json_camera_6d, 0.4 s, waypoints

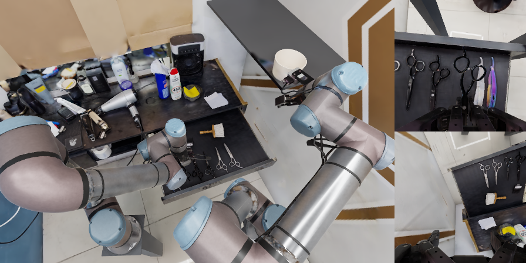R 350 -101 812, -3 8 100, -100 1 -3, 88. L -80 156 1066, 1 56 83, -91 35 -23, 13. Camera 1035, 1 -54 -84
{"right": {"position": [0.350, -0.101, 0.812], "rotation": [0.008, 0.997, -0.078, -0.999, 0.006, -0.033], "gripper": 0.088}, "left": {"position": [-0.080, 0.156, 1.066], "rotation": [0.419, 0.753, -0.507, -0.908, 0.352, -0.227], "gripper": 0.013}}

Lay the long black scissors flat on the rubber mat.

{"right": {"position": [0.350, -0.101, 0.812], "rotation": [0.008, 0.997, -0.078, -0.999, 0.006, -0.033], "gripper": 0.088}, "left": {"position": [-0.160, 0.062, 1.105], "rotation": [0.736, 0.562, -0.378, -0.677, 0.617, -0.401], "gripper": 0.000}}
